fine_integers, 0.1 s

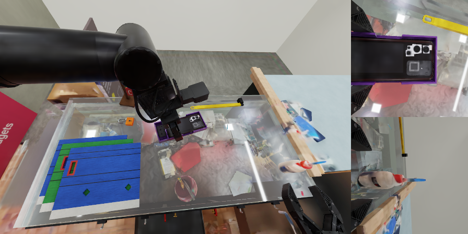R 146 -403 225, 97 -15 -18, -15 -99 0, 80. L 382 -25 185, 6 -25 -97, -97 -24 0, 84. Camera 164 26 656, 50 -10 -86, -8 -99 7
14618,-40339,22516,23376,-1778,19461,8034,38157,-2510,18523,23391,-18241,3036,8397

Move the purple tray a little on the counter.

14885,-41151,22525,23277,-1960,19388,7966,38149,-2502,18525,23386,-18246,3032,7336
